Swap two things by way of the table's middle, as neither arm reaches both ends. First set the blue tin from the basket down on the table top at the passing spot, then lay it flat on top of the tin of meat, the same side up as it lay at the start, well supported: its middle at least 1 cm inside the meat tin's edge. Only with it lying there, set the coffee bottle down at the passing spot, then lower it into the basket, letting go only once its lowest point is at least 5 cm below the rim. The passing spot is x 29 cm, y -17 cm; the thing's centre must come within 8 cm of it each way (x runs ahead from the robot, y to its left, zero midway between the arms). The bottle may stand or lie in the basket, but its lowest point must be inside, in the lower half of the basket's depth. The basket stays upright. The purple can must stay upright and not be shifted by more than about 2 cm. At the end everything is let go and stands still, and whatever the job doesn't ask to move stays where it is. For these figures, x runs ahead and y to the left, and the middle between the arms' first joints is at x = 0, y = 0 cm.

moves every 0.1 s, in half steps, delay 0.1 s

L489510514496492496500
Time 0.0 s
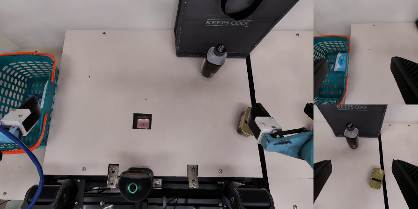C574 R565595277502566575600499498094 L420593282502564577600501497095

L477518530490482493500
L456538558483466486500
L441552579477452481500
L420562592474440478500
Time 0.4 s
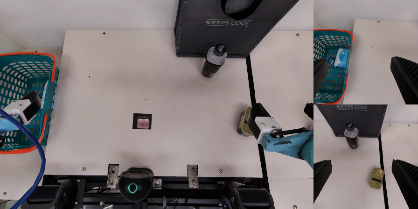C574 R565595277502566575600499498094 L417598286497570571600497508095

L409568598474434478500
L402576591476434479500
L398584583477434481500
L397592567478434482500
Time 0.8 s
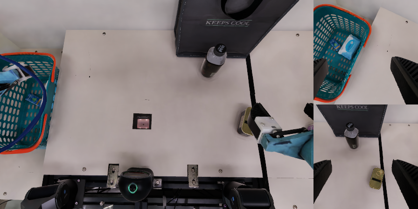C574 R565595277502566575600499498094 L402612301484584552589490544095

L397594559481436485500
L396600547481436488500
L395606540483438489500
L402608530483442492500
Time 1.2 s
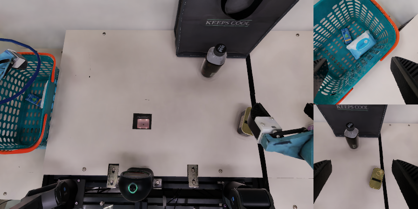C574 R565595277502566575600499498094 L386630309476592532567492574095

L406606523484446493500
L427598516487460493500
L444592513489474495500
L463574509493486496500
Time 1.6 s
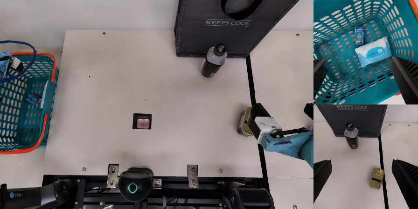C574 R565595277502566575600499498094 L373648312474596514544499590095

L475560509494492497500
L485534507
L490518504
L493508502
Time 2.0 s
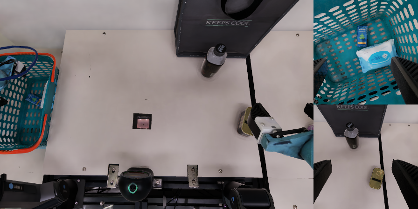C574 R565595277502566575600499498094 L369657313475596510540501592095

L493504502
L493504502
L496504502
L496504502
L497502503
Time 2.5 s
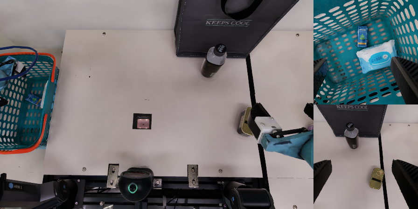C574 R565595277502566575600499498094 L369658313475596509539501592095

hold
hold
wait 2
L490516504503500503494
L483534506503498503494
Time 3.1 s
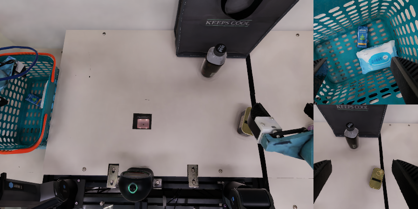C574 R565595277502566575600499498094 L368658313475596510539501592094

L469570509504496504483
L461598509504496504486
L455614509506494506480
L452616512506494506486
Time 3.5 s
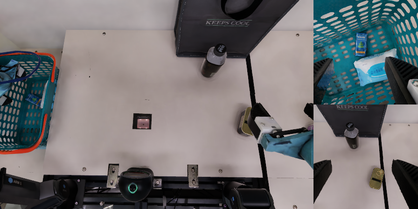C574 R565595277502566575600499498094 L363669315472595512537499593074

L462602511507496504488
L472590509506498503494
L486572503
L494558500
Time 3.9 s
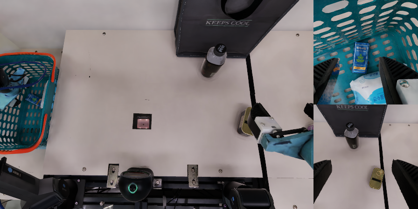C574 R565595277502566575600499498094 L356686317469594515535497594059

L501534496
L503518494
L504508493
L504506493
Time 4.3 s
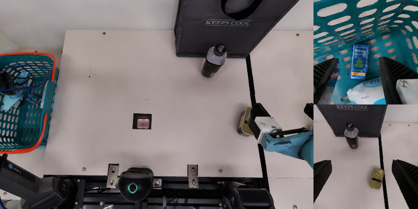C574 R565595277502566575600499498094 L355691318469594516535496594059

L505506491
L505506491
L504504493
L503502497
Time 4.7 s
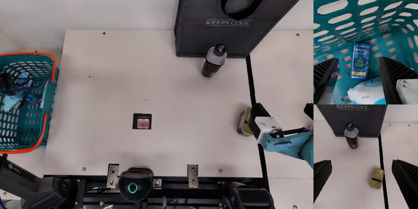C574 R565595277502566575600499498094 L356692317469594515535496594059

hold
hold
L503522500
L504544501
L504562501
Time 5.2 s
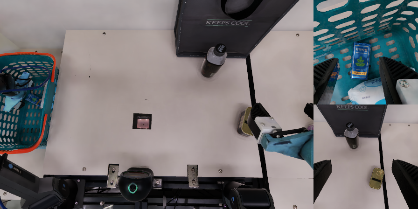C574 R565595277502566575600499498094 L356693317469594515534497594059

L504566501
L501556501
L502544504
L500526506501500501489
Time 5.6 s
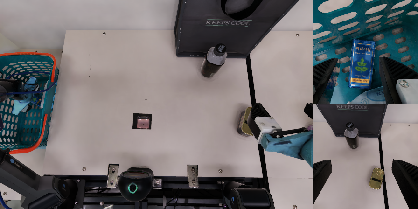C574 R565595277502566575600499498094 L356704316469594514534497594059

L502510504501500501489
L502502504500500500494
L502500504
L503500503
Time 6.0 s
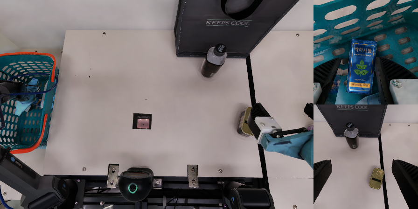C574 R565595277502566575600499498094 L356706316468594514534497594049

L503500503
L502500504500502500460
L502500504500502500460
L502500504500500500461
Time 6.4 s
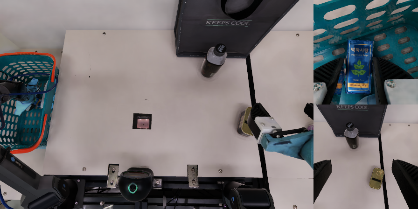C574 R565595277502566575600499498094 L356706316469594514534497594040

L501500501500500500461
L501500501500500500461
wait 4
L497476500
L494454500
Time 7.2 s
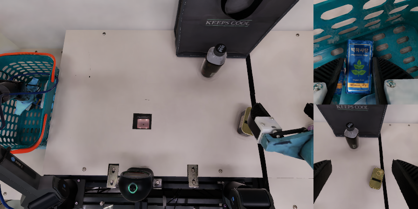C574 R565595277502566575600499498094 L356706317469594515534497594040

L496410499
L496370499
L503342494
L511332488
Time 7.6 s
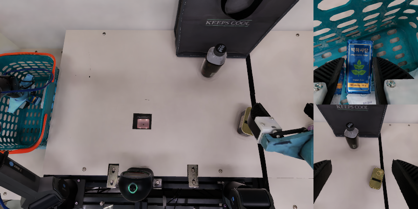C574 R565595277502566575600499498094 L357694317469594514534497594040

L528334480501502501490
L539336474500506503490
L557344466499510504490
L567350465499514504490
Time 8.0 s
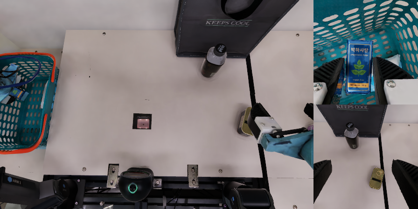C574 R565595277502566575600499498094 L362668314469594514535498593040

L588368463499522504490
L607384461499528504490
L628420465497536503490
L642454464496542502490
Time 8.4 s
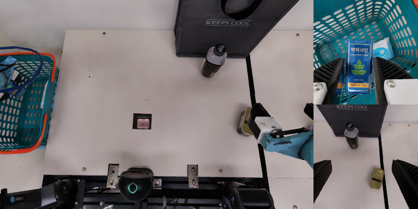C574 R565595277502566575600499498094 L377647309469593518548499588040

L651482467496548502490
L652494471497550500490
L652498474499550501490
L648498476501550501490
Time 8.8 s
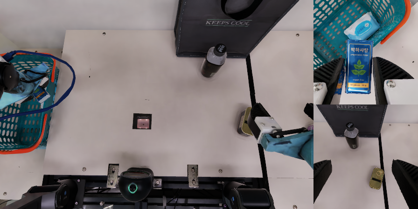C574 R565595277502566575600499498094 L404643305476594524571501570040

L648498476501550501490
L645498476501552501490
L644496477503554503490
L642496479503554503490
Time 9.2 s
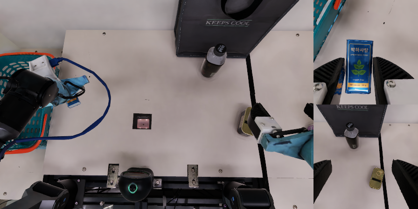C574 R565595277502566575600499498094 L431644302485594529590500544040

L644500480503552503490
L645502484504550501490
L648504490504548501490
L650506494506546500490
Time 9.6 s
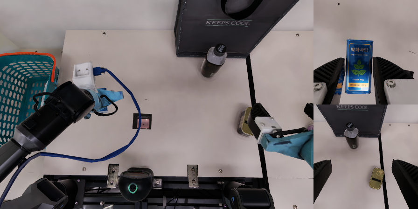C574 R565595277502566575600499498094 L456645297494595532599501514040

L653508497507542498490
L656510497507540496490
L656512497507538496490
L656512497507538496490
